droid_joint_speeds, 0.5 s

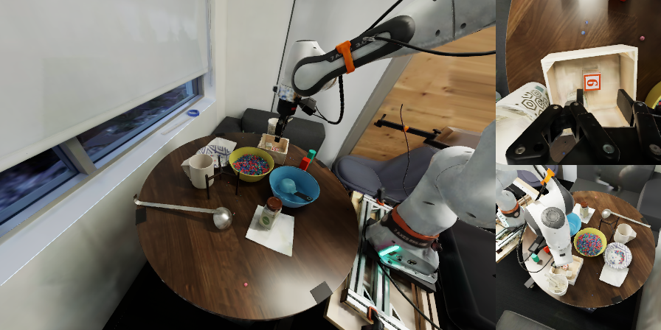R joints 5 2 -11 -126 2 128 -20, 531 -52 99, -2 2 -100, -21 98 3, 48. Camera 312 572 468, 38 -66 -65, -81 -57 12

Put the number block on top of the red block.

[0.00, 0.03, 0.00, -0.01, 0.01, 0.04, -0.01, 0.46]
